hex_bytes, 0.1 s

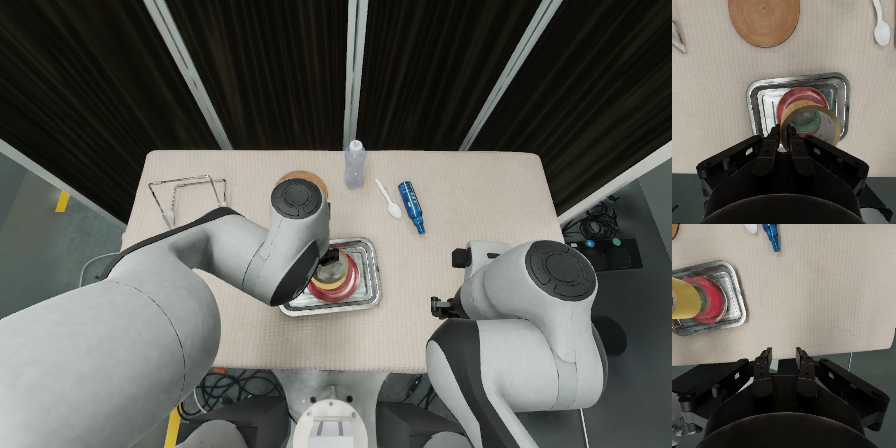R 232 665 96, 0 100 0, 100 0 -9, 38. L -55 732 215, -1 100 1, 100 1 0, 10. Camera 858, 0 92 39, 100 0 0

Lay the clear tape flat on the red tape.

8008008008008008008CD7FF8017FC800800800FEA
